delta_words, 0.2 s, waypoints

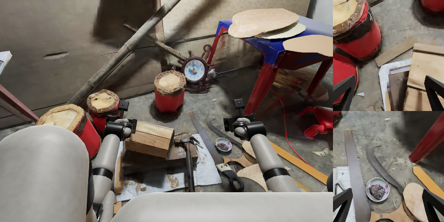R 344 613 531, 15 64 76, 97 -23 0, 89. L -213 623 525, -12 67 73, 98 21 -3, 89. Base. Camera 936, 0 72 70, 100 0 0

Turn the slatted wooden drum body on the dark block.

B507501500
